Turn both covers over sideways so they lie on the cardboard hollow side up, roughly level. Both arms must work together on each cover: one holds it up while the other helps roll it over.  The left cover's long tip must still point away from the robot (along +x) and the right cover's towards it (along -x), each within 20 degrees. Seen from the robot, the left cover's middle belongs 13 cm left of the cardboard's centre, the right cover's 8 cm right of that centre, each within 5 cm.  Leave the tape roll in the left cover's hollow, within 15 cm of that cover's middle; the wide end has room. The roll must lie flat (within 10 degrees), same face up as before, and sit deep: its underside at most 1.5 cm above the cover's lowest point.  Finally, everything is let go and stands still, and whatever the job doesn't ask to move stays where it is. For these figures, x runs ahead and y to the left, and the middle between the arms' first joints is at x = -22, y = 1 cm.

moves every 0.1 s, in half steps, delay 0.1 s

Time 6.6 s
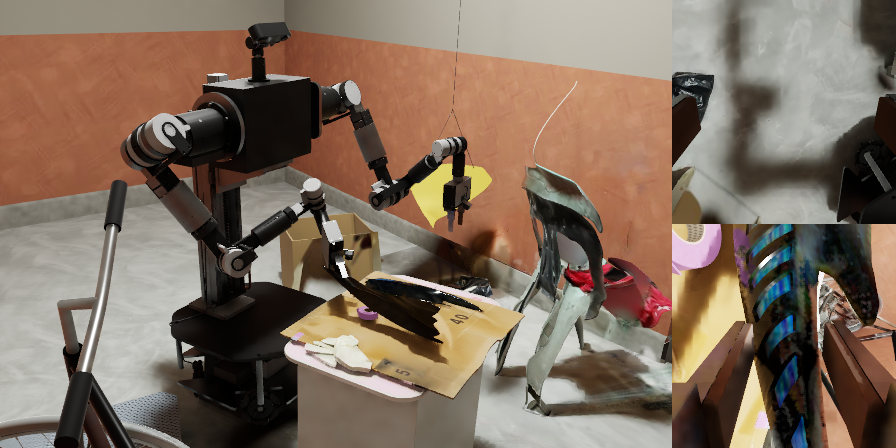C520 R505696669529545416506411455029e419685683 L603698787502600500445501416074e553676830

R502500511484494508490
R502500511487494509490
R503500512480492513490
R504498509485494510490e491498523
R504498509485494510490e487500528
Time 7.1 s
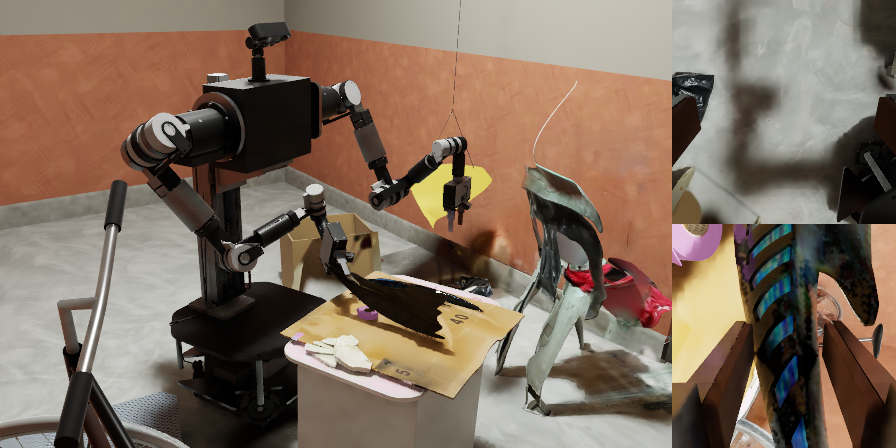C520 R505695672530534411517406470029e420684685 L603698787502600500445501416074e553676830

R500502512481494515490
R501500509484494513490
R504496507482492512490
R504494507478492517490e483502525
R506492506477490520490e475502531
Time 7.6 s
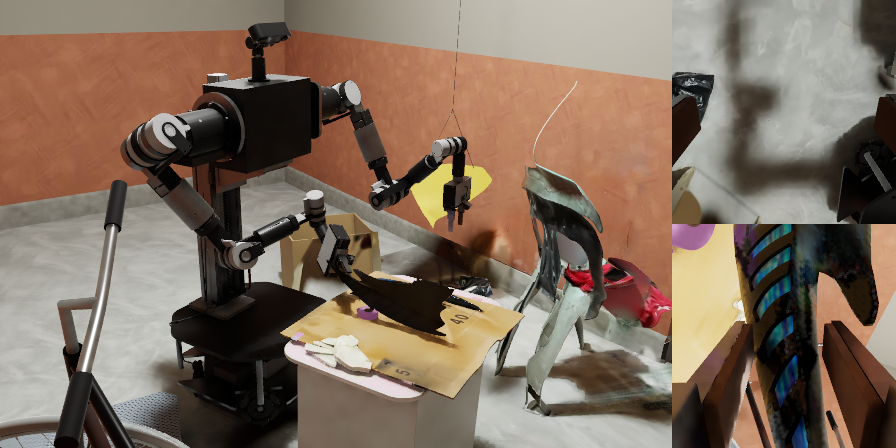C520 R506695674532522408531406488029e419684688 L603698787502600500445501416074e553676830

R502496506477490523490
R501494502475490521490
R503492498476490518490
R503494498476490518490e466508518
R503494498477490520490e456510524
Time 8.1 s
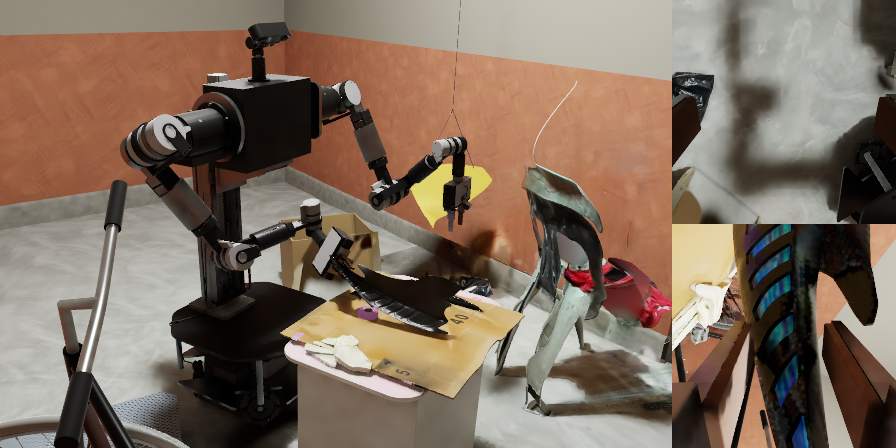C520 R508692675539507408549414514029e414685690 L603698787502600500445501416074e553676830

R499498498478492522490
R502494499477490520490
R500498500488494510490e476508504
Re483502514
hold
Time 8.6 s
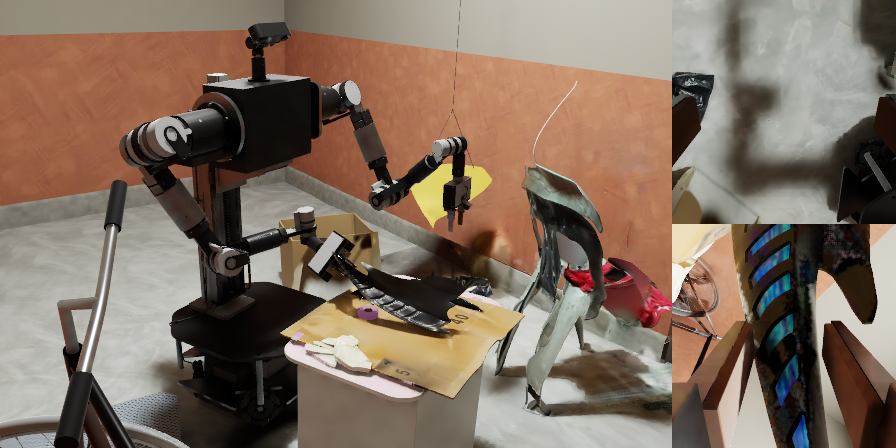C520 R508690675545497411559426532029e407687692 L603698787502600500445501416074e553676830

hold
hold
hold
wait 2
L498502489e499500496
L495504460497498499500e499496484
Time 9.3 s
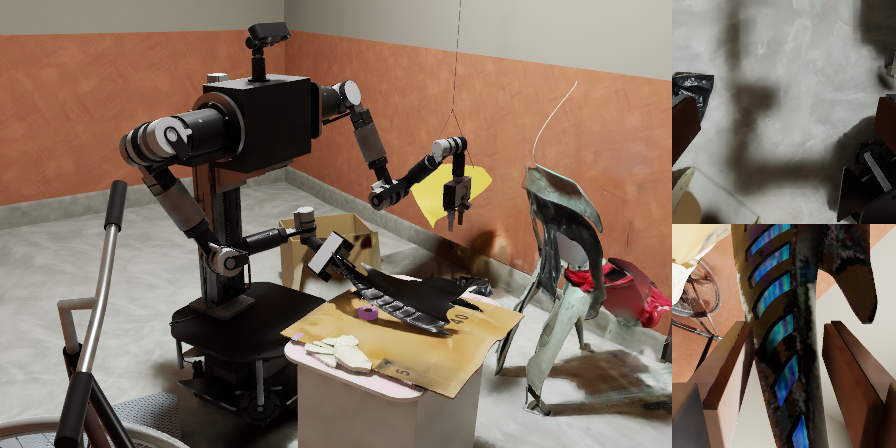C520 R508691675545498411560426532029e407687692 L603698786502600500445501416074e553675829

L490506423494494499500e499494465
L481508388493494497500e496490450
L470506359491492497500e495486438
L454502336488490496500e490480427
L442498321487490494500e489474418
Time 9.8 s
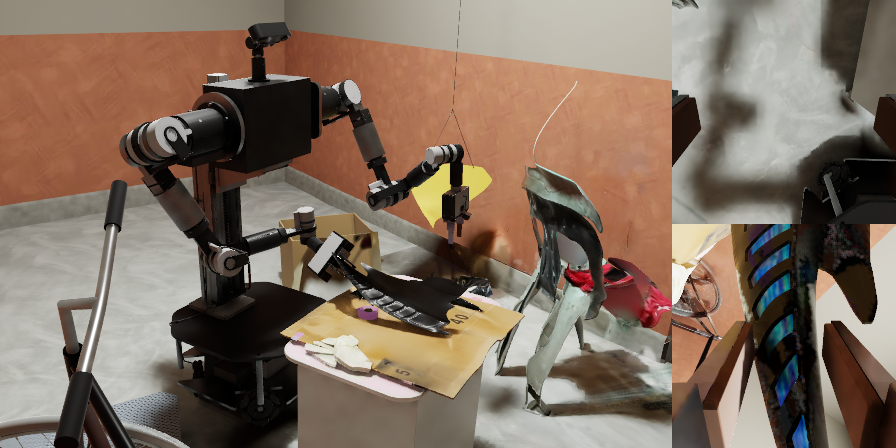C520 R508691675545498411560426532029e407687692 L597700757505600493451496413074e552672817

L428492310485490495500e486468413
L415484309485490495500e484462410
L402476315484490494500e479458411
L393472324481490493500e475456416
L392468339480490494500e474454421
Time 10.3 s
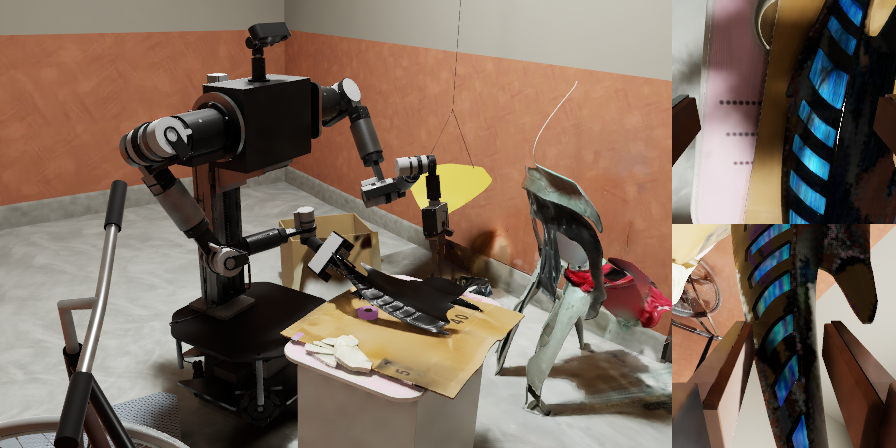C520 R508691675545498411560426532029e407687692 L574696705512597478461484409074e547663793

L394466357482492495500e472452428
L400468377483492497500e470454433
L411470398483494497500e475460447
L427474421488496496500e479466457
L446480447491496497500e482474469
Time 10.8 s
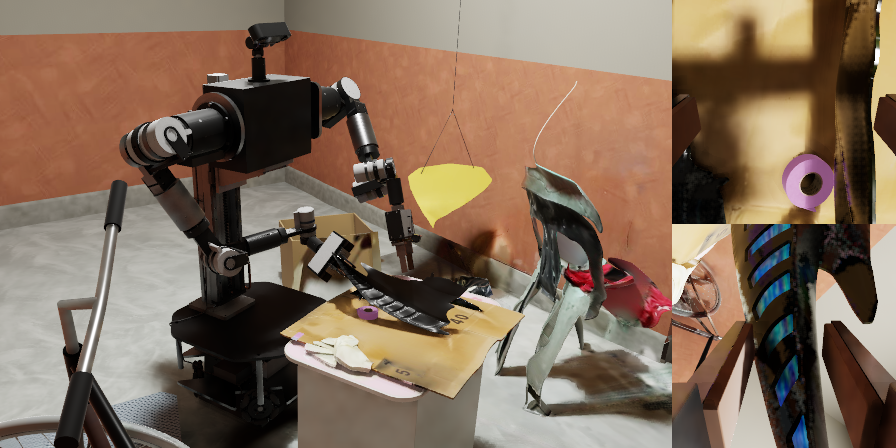C520 R508691675545498411560426532029e407687692 L547688670517591463468470410074e541652776

L469488470494498499500e492486484
L489496491e497494495
hold
hold
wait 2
L504510495500500500461
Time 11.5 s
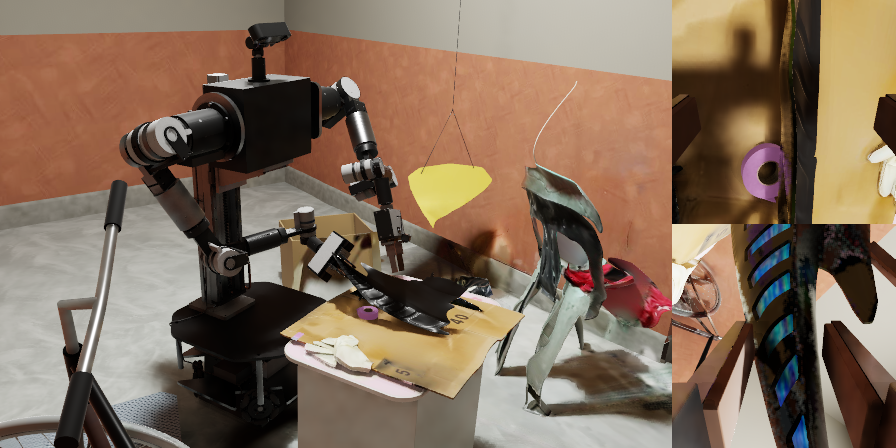C520 R508691675545498411560426532029e406687693 L542686664519590460468467411074e538648772

L505522489500500500461
L505524489500500500483
Re480498525 L505524489
Re478498529 L505524489
R497504499 L502514496
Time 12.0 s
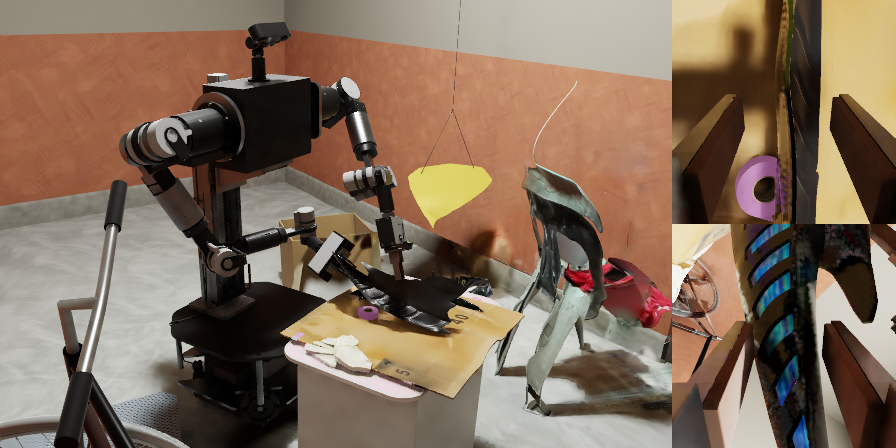C520 R508691675545498411559426532028e405687695 L543691661519590460469467411036e538648772

L502514496
L503522491
Re483498521 L505524489
Re484498520 L506516494
L503506498500500500464
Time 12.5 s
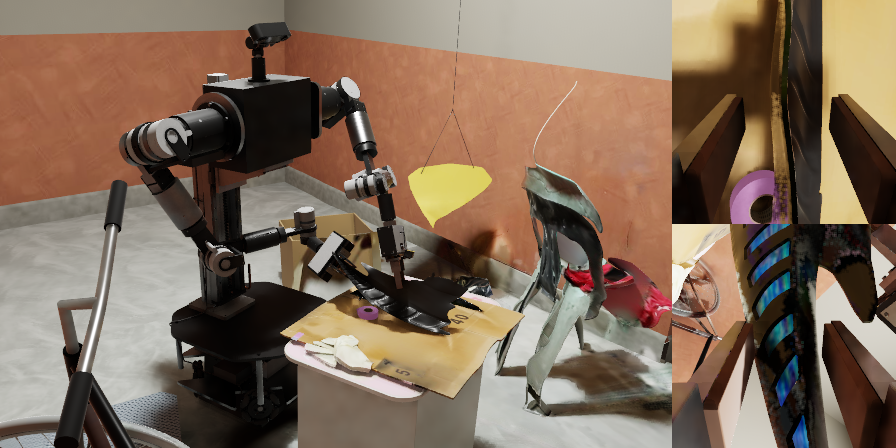C520 R508691674545498411559426532028e404687697 L544696659519590460468467411036e537648771

L500502500500500500464
L500500500500500500488
L500500500500500500493
L500500500500500500493
L500500500500500500493
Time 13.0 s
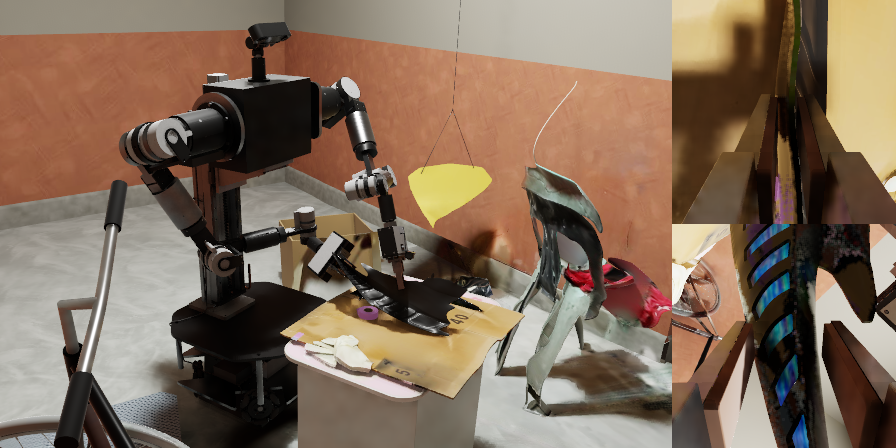C520 R508691674545498411560426532028e403687697 L544697659519590460469467411008e537648772

R497500492492496503490 L498500494494498502493
R496500483486494504490 L496500486487496506493
R495500477483496507490 L495502482484496508493
R492500474481494508490 L495502482483494507493
R495500482489496505490e472508494 L498502489489494505493
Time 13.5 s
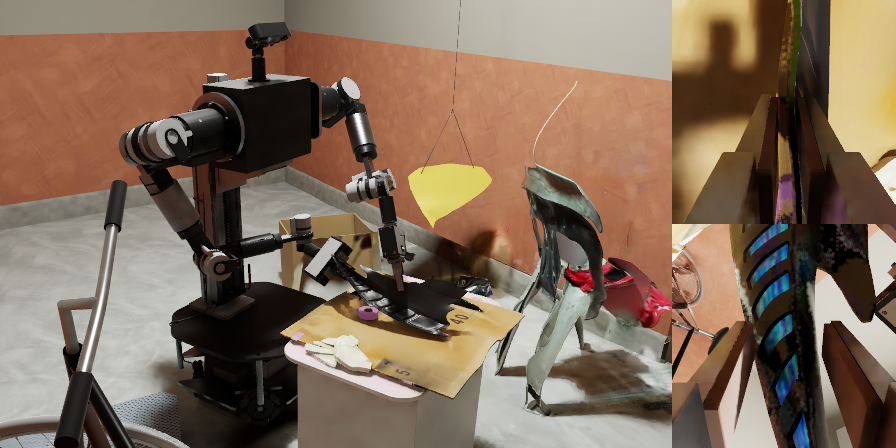C520 R507691671548490413561433542028e400689693 L543696656516586451473456414007e537652774

R493500483487498506490e472506502 L497502488489496505493
R492500477483496507490 L495500482483496507493e484528515
R495502482489496505490 L495502489489496505493e484522513
R495502484489496505490 L495502489489496505493
R493498478483494507490 L495500482483496507493
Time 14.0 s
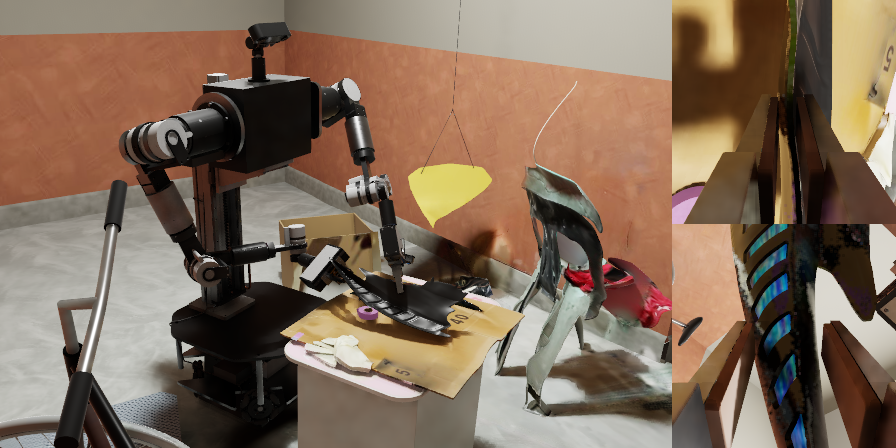C520 R506690666552482417562441552028e394692689 L542696652515580441479445419007e535657777

R496500486489496505516e478504495 L496502491491496504494
R498502497498500501516e488498515
R499502498501502502508
hold
hold
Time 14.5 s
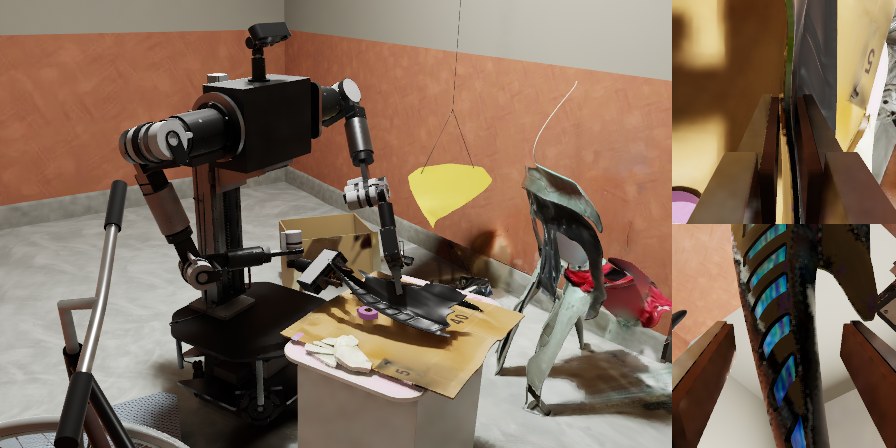C520 R505690663554478419563446556044e390693687 L542697650514577437482440422007e534660779

hold
R493500512500500500531 L503502493497500499494
R487502520500500500531 L504504488496502498494
R485502522500500500510 L504506488496502498494
R484502523 L506506487493502497494
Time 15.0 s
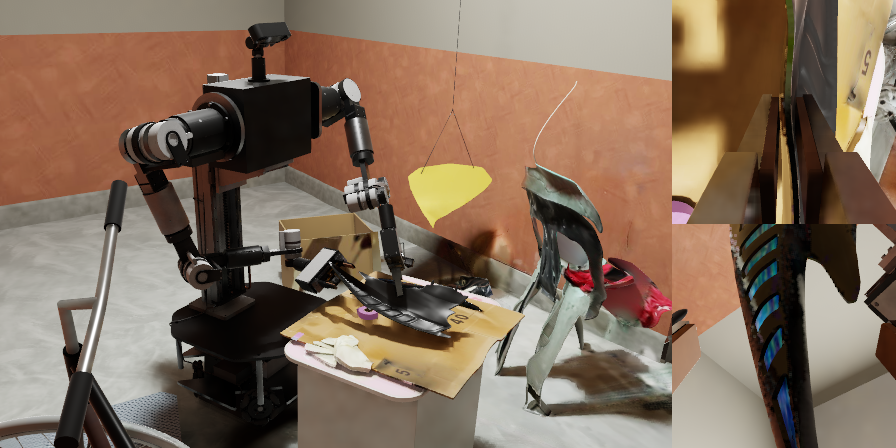C520 R503690666554478419563446556074e389692689 L542697648514575435481438424007e534660779

R485502522e481494529 L504506488493502497494
R483500518e475494531 L503508483493504497494
R478498514 L506510477491504494494
R478494514 L509510477489504495494
R478494514 L506510477491504497494
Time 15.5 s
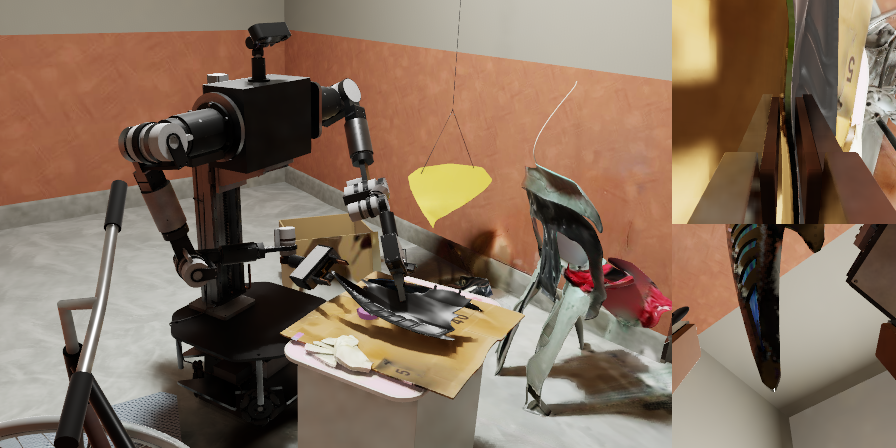C520 R498690672554478419563446556074e384691694 L544699642514568428475432431006e533661780

R478496514 L507512478491504494494
R487498509e480496518 L503506486493502497494
R497498502513504491500e498490530 L499512491496502498494
R499500498528508484500 L496516486493502497494
R502498499529508483500 L495518484493502497494e479508497
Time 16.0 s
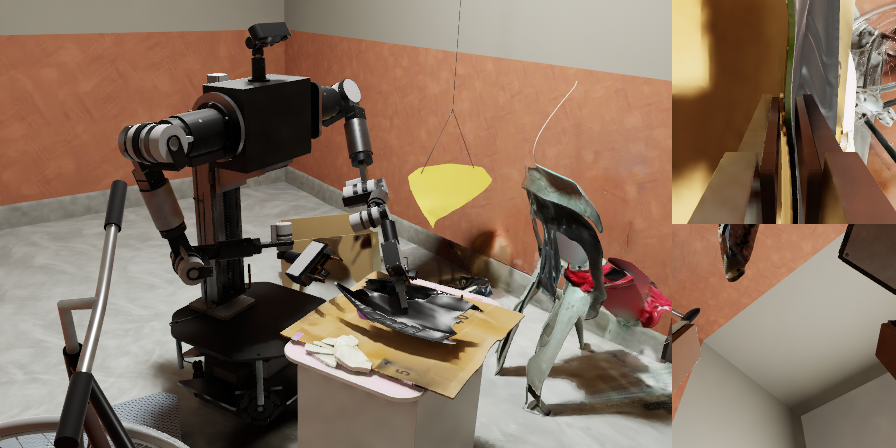C520 R495689673551484415560437548074e383690700 L544702637515562423471428437006e532661780

R500498500528510481500 L495520484493502497494
R500498500530510480500 L493520486493502497494
R500496500530510480500 L493520486493502497494
R500496500530510480500 L495520484493502497494
R503498501530508480500e526496500 L495520484494502499494
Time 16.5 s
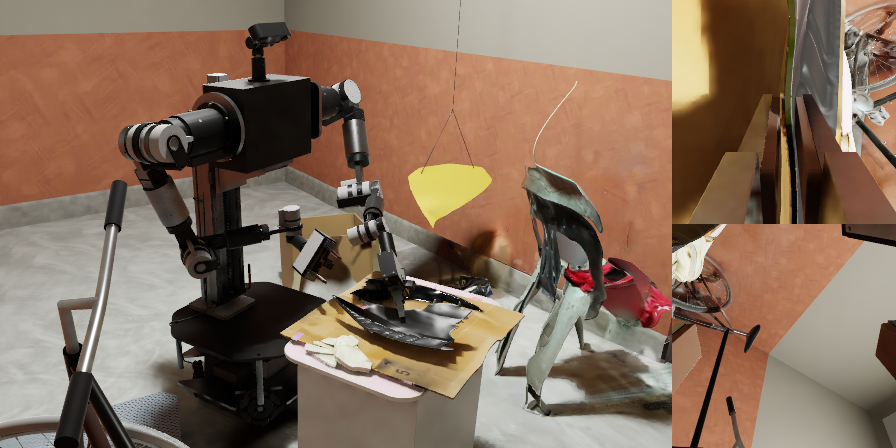C520 R495689673542499409551417524074e387687706 L543707633515557419467425442006e528663779

R500498500528510481500e528500491 L497522492
R502494499528510481500 L502524499
R503496501530508480500 L500520500
R502498499530508480500 L500516500
R500498500531510482500e524502486 L500508500500500500514
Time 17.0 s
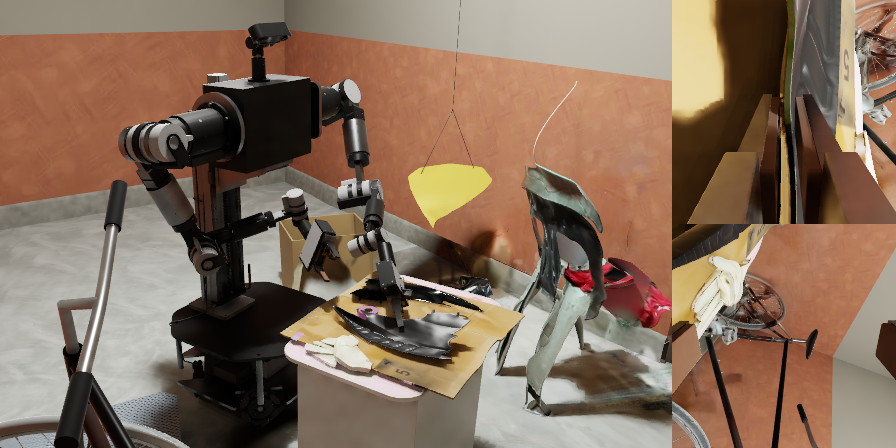C520 R495688673535518408534406494074e392685708 L542713632514555418467424444006e528661778

R500498500531510482500e530506476 L501500502501500497512
R504494499527508480500 L499500503499500498518
R502498499528510481500 L499500506500500500513
R500498500530510480500e519502485 L498500516501500502512
R500498500528508481500e521506474 L497500521500500500508
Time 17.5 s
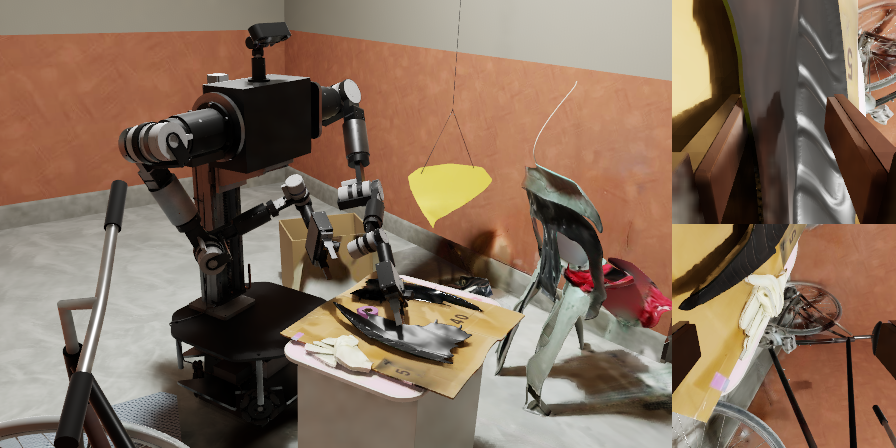C520 R494688674532541415513409461074e397684706 L542713633514555418466425443038e528663780

R503496498515504490500 L499502513e484522515
R502498499515504490500 L498502511e483520514
R501498502522506486500e518506476 L495500518
R498498501518506488500e523508466 L497500517
R503488498519506485500 L497492514
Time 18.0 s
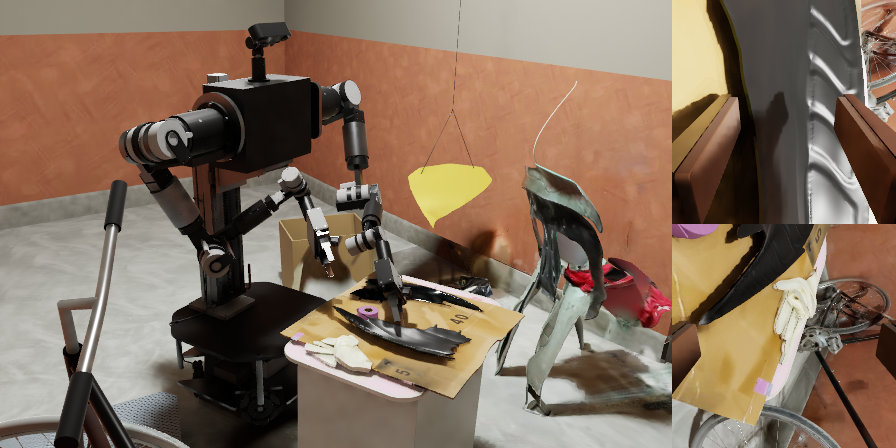C520 R494688674533552421501416445074e401685702 L541713637515555418466425443040e527667784

R502486499527510482500 L499482513
R503486501530510480500e520500482 L499480513
R501486502530508480500e523504470 L499480513e492514513
R503482498528508481500 L498478511e489514512
R502484499530510480500 L496478512
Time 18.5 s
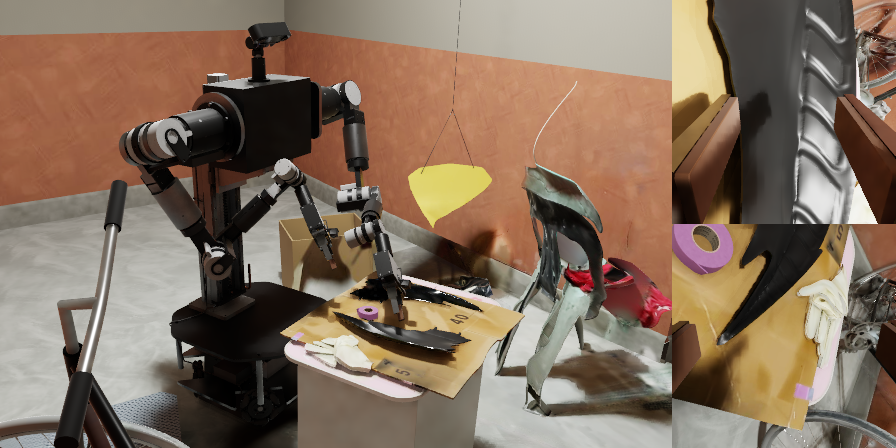C520 R495684674538566435480437425074e405686698 L540708641515555418466425443040e528670787

R500492500517506489500e512502485 L498488508
Re515504478
R502498496
hold
hold
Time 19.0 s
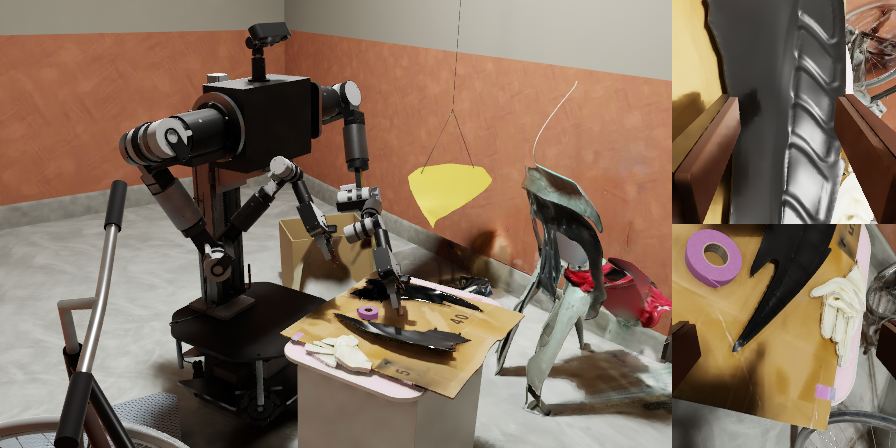C520 R495683674539569439476444421074e406686697 L540706642515555418466425443040e528671789

hold
hold
L513504506504500495500e506498501
L546510522513500484500e516496502
L586512547525500469500e525492505
L614510568536500460500e536490507
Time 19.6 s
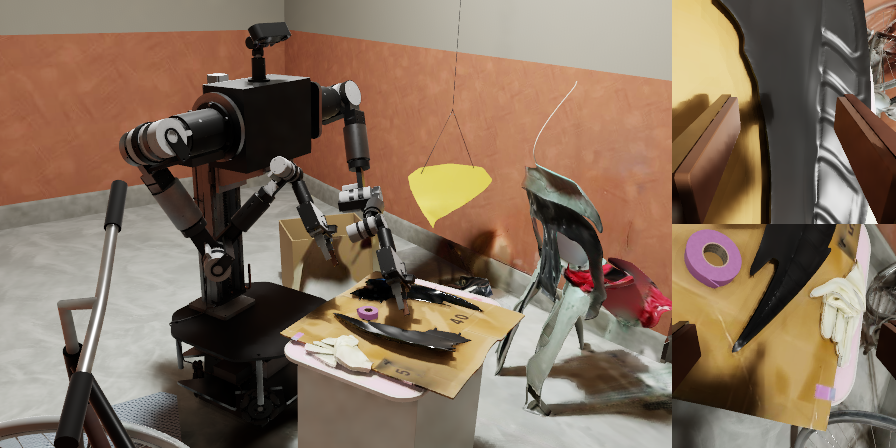C520 R495683674539569439476444421074e406686697 L548708646520560423459434437040e530670789

L631502586542500458500e542486509
L634492598546502458500e543484510
L625486602547502462500e542484509
L606480595542500470500e536484507
L579478577533500478500e528488506
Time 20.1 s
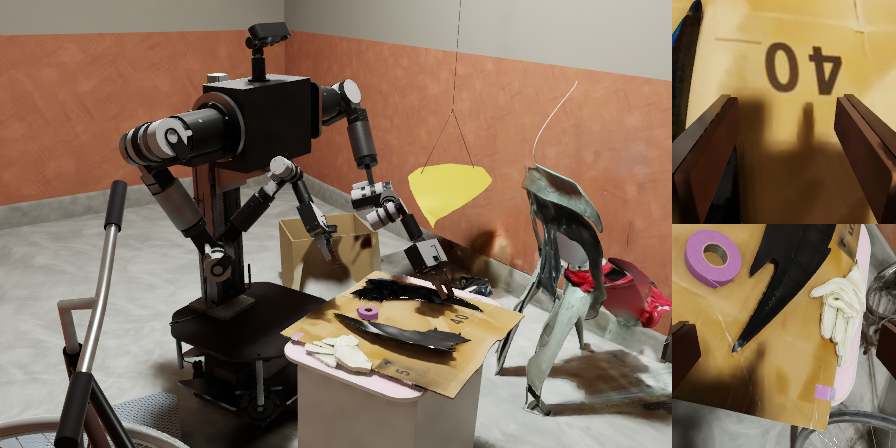C520 R495683674539569439476444421074e406686697 L582708673546575453441486420040e540667791

L547484546519500490500e517492503
L517492515505500497500e507498503
L503498501
hold
hold
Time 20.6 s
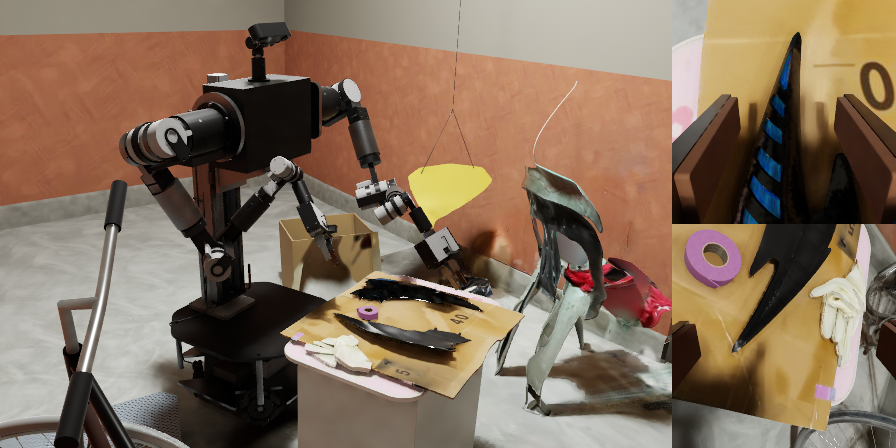C520 R495683674539569439476444421074e407686696 L591705681552576462441500419040e544665792

hold
R506502506508500497500 L503510498501500502505
R511504509514502493500 L508520494501500502505
R506502506511502495500e519504471 L507514496
R506502506511502495500e523506459 L508514497
R515500505513502491500 L511522495
R508502504510500493500 L507514496
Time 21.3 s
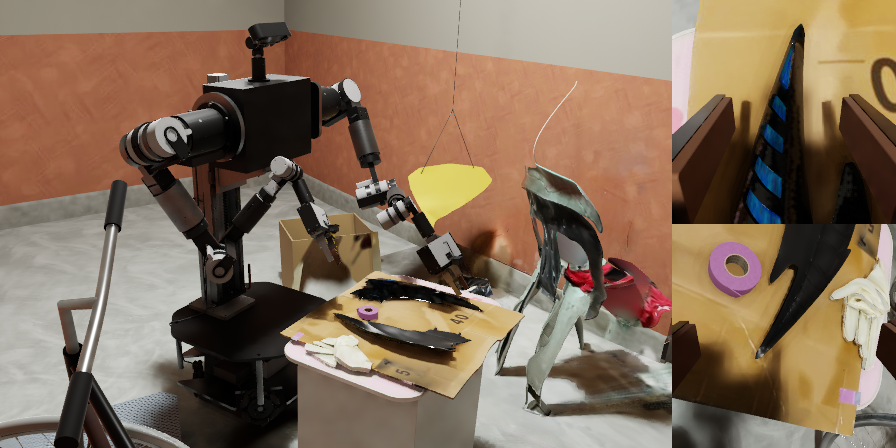C520 R497683676543573447472455415074e409686692 L593710680551577462441500420045e544665792

R506504506511502495500e511504473 L507514496
R511506509514502493500e517504467 L511522495
R509500503508500494500 L508514497
R506502506511502495500 L503510498
R511504509516502492500e506502477 L503512498
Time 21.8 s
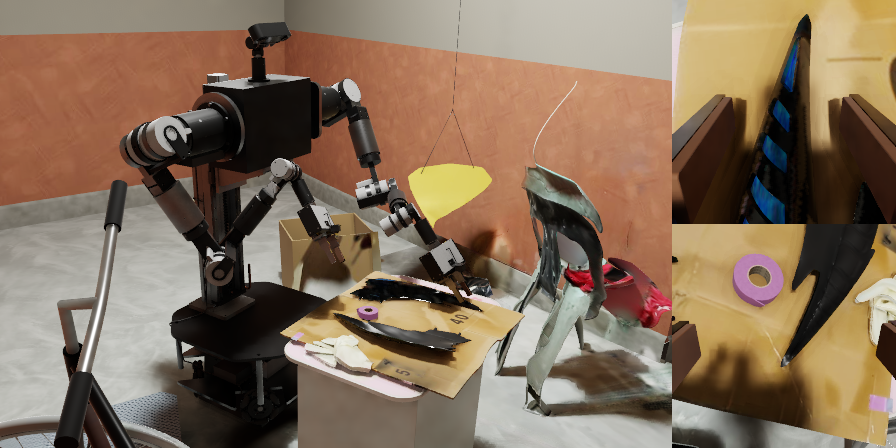C520 R500684678546576455469466411074e410687688 L594714679552577462441500419045e544664791

R512506511518502491500e508504468 L503514498
R514504507518502491500 L505516497
R513504508519502492495 L503514498
R511504509518502491495e498504479 L503512498
R511506509518502491500e500506471 L502510499
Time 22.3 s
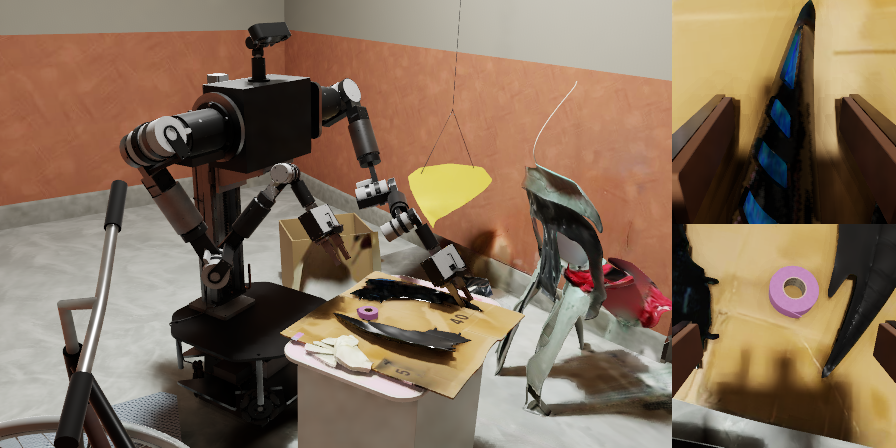C520 R503685681553579468465485407072e410687685 L595718678552577462441500419045e543664790

R514504507516502492500 L500508500
R500500500500500500500 L500500500
R500500500500500500500 L500500500
R507498503505500497500 L502492499
L500490500
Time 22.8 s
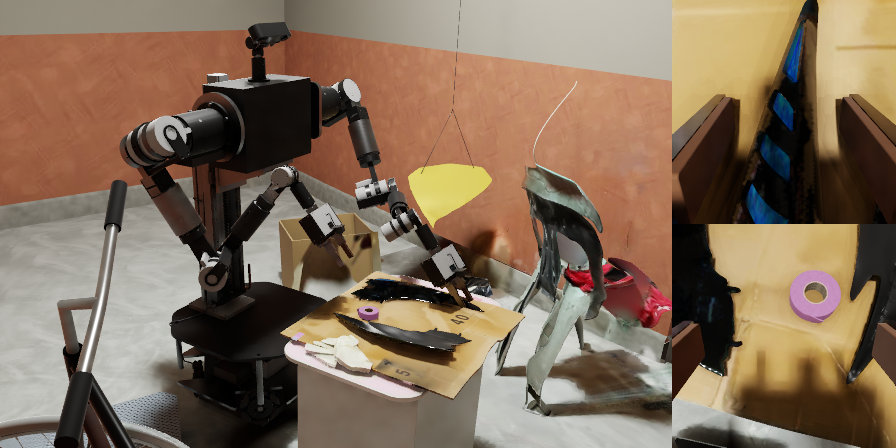C520 R505686682556579474464494407071e409688682 L595717678552577462441500419045e543664790

hold
hold
hold
R505502504505502497500 L501502497
R510504508513502494500 L502506496499500498500
R508506509513502494500e497504478 L503506498
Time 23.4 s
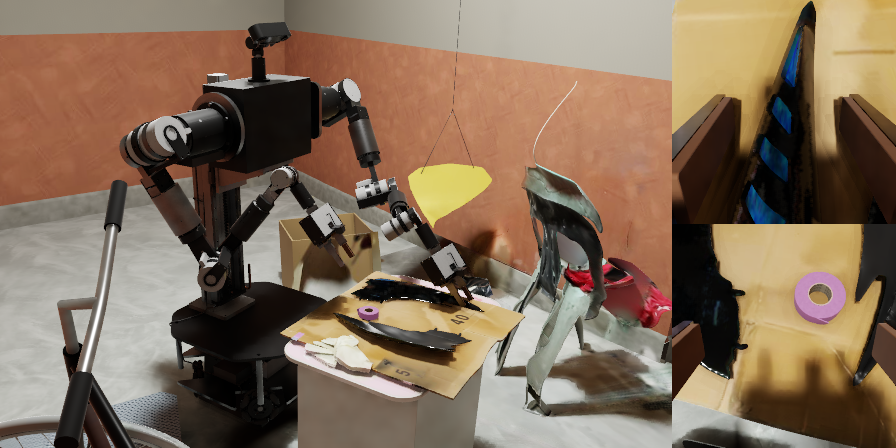C520 R506686683557578476464498407071e409688682 L596717678552577462441500419045e543664790

R507504507513502494500e500506471 L500506500
R511502505513500494500
R509504506513502494500 L500502500
R509504506513502494500 L500504500
R509504506513502494500e496504476
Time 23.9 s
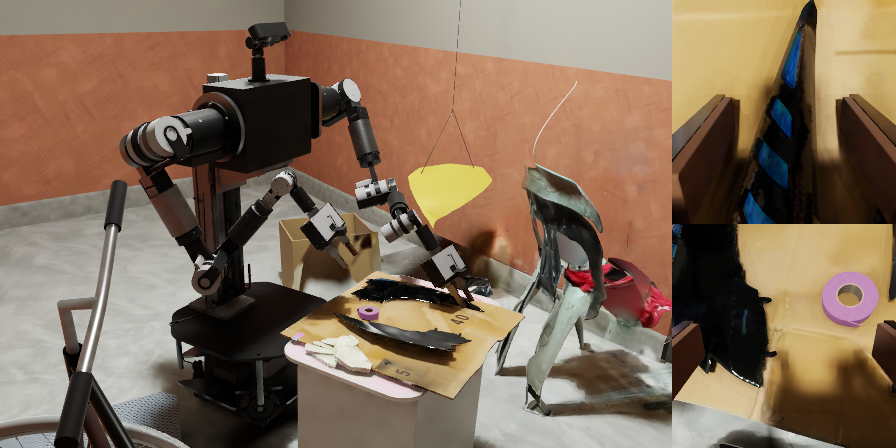C520 R509687685563577486463514408071e406690679 L596718678552576462441500419045e543664790

R507504507513502494500e497506471 L500502500500500500460
R509504506513500494500 L500502500500500500460
R509504506513502494500 L500490500503500505475
R509504506511502495500 L498478501506500508475
R505504504508500497500e498502482 L501480497503500505475
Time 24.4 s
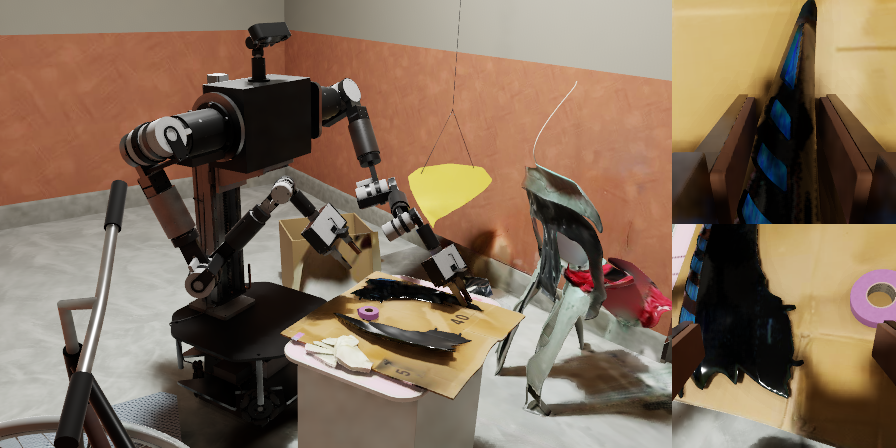C520 R512687687567574494463526411071e404691676 L596717678550578463441500419026e544663790

R505504504508502497495e497504478 L499482496487502509490
R509502506511502495495 L497480495473502513490
R508502509513502494500 L496484498472500511490
R507504507513502494500 L497484495470500513490e516524549
R509504506513500494500 L497486495471500514490e517520548
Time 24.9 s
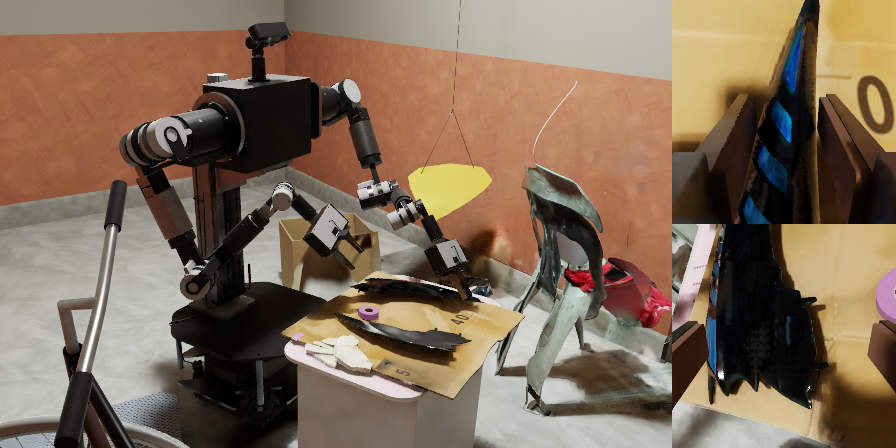C520 R514688689571571501464538415067e401692674 L594711676541574446441476423026e546668798

R509504506513502494500 L498488497474500515490
R503504505508502497500 L496494498484500508490
R503502505508500497500e497502485 L497494499486500507490
R509500506511502495500e495502484 L496488493477500513490
R506502501506502498500 L498494497485500510490
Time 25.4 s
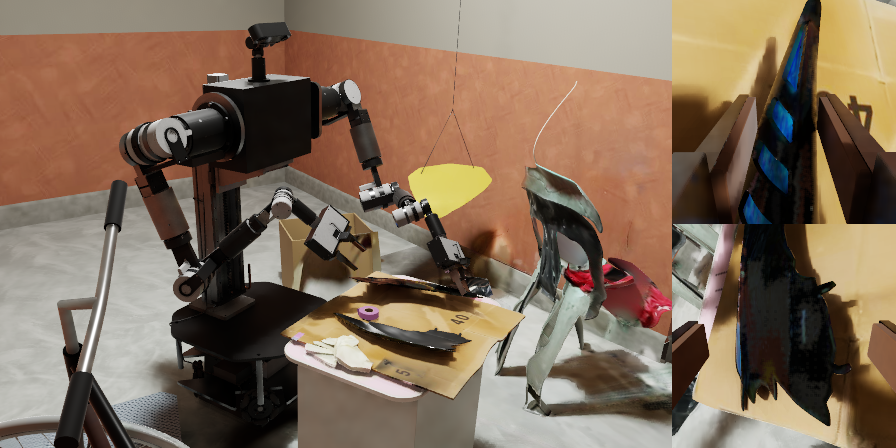C520 R516688691574567507465547419067e398693673 L593708675534566433444457430026e547672806

R505500504508500497500 L498496497485500510490e509506525
R507496507511500495500 L496490493477500513490e506510532
R502500503508502497500 L499496498484500508490
R502496503508502494495 L499494498482500509490
R503490505513502494495 L495488496473500513490
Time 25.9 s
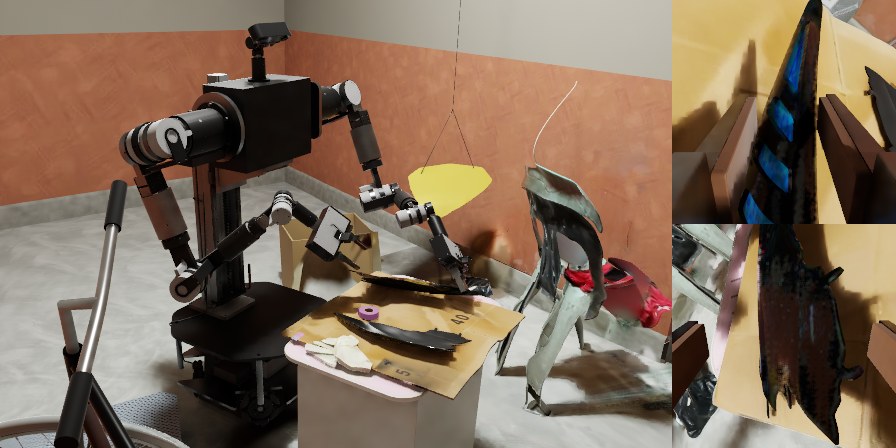C520 R517687692576564512466555424066e396693673 L592706673527556422449440439026e547675813

R502490503514502496500 L497486499470502513490
R504490502513500494500 L497486502472502511490
R501490502513500494500 L498486504472502511490
R501490502511502495500 L498486504471504510490
R500494500506502498500 L501496502484502505490
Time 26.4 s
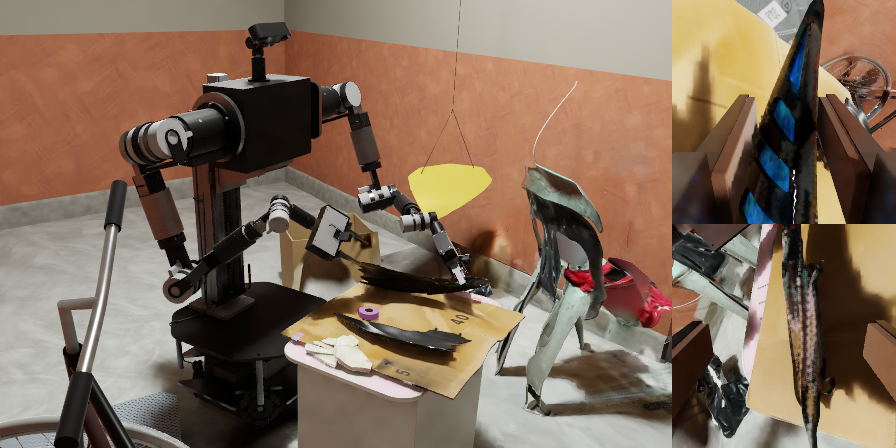C520 R518684693580557518469566431064e392694673 L591701673520533408456419461025e546679821

L501504502
hold
hold
R509508503501500497472
R518516505501500497472
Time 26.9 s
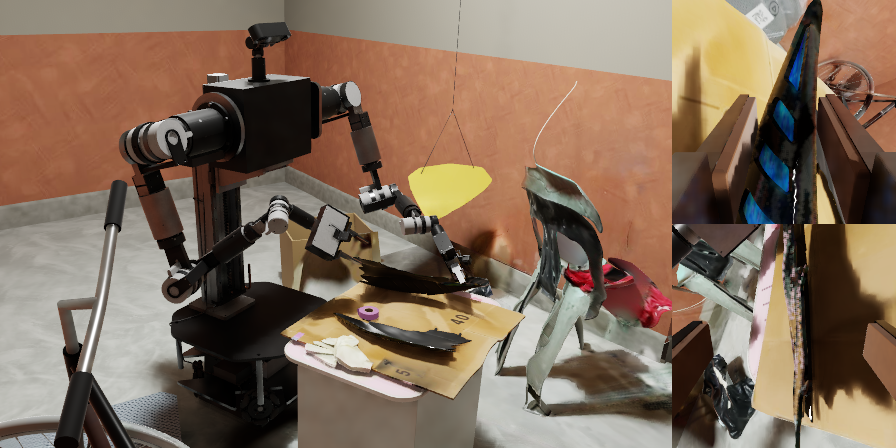C520 R519684693581556519469567433055e392694674 L591701673519530407457417464025e547679823

R517522503500500500490
R518520505499502498500
R518520505
R518520505501500497500
R519518504
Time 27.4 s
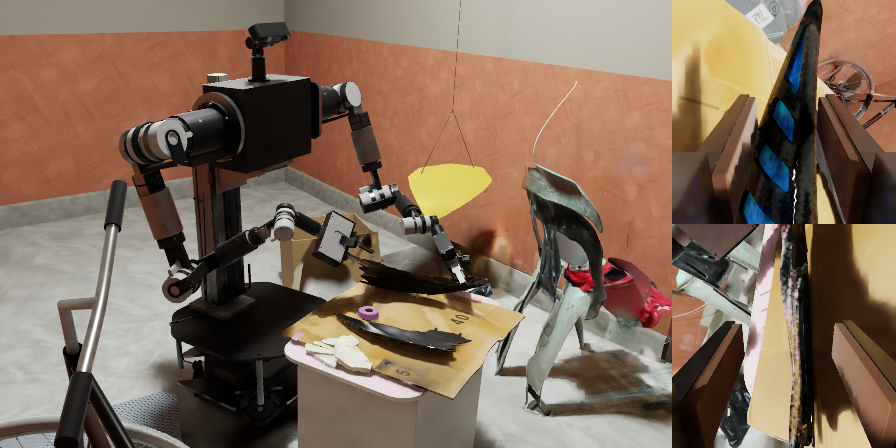C520 R524689694582554518470568433037e391694675 L591701673519530407457417465025e547679823

R514518503
R517514503
R520514506
R520514506
R515510505
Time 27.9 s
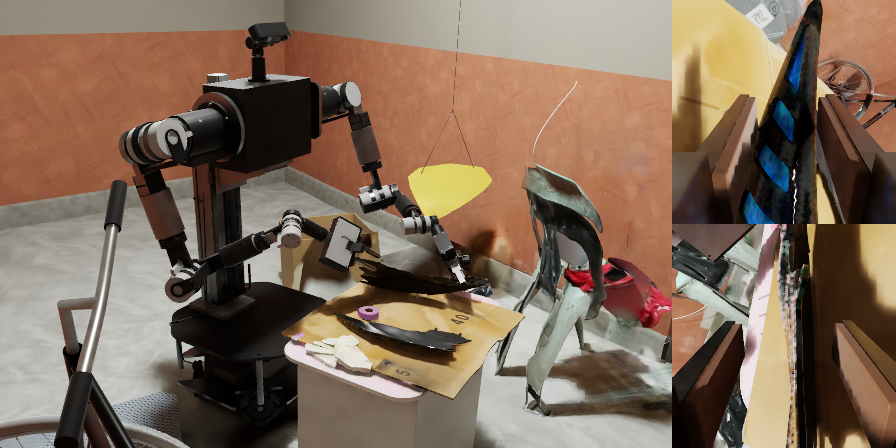C520 R529694695582554518470568433037e393694675 L591701673519530407457417465025e547679823

R506504501500500500464
R502502499500500500464
R500502500500500500487
hold
hold
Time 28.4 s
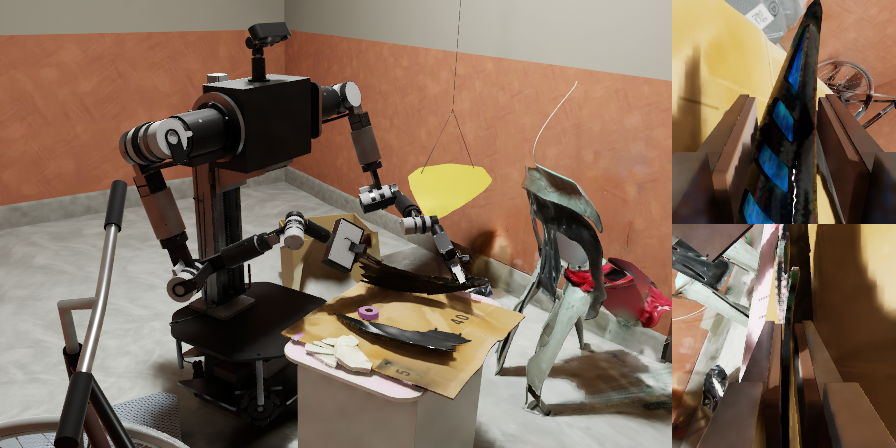C520 R530694696582553518470568433005e396693676 L591701673519530407457417465025e549677823

hold
R502492506487504506496 L499496498489504505490
R504486514477506513496 L498494497477506513490
R509480518473506513496e560482523 L498496497474506515490
R509478518471506514496e568480515 L498494497472506516490
R508484512481504508496 L502498499485504510490
R506492506 L502502499498502501524
